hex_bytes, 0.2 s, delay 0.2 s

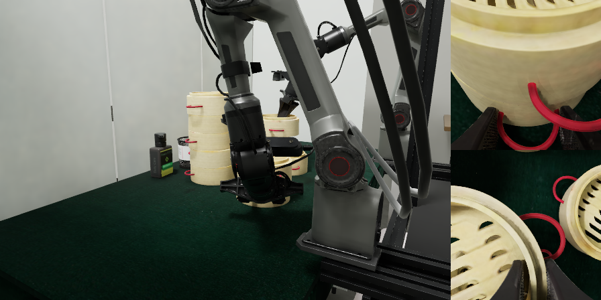R 181 130 1056, -37 92 16, 38 -1 92, 14. L 81 257 684, 13 56 82, 99 -1 -15, 43. Camera 289, 0 22 98, 100 0 0

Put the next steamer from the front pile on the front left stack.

7DE6997C385A806768FFF81C7FD7FF7F082D7EAFFF
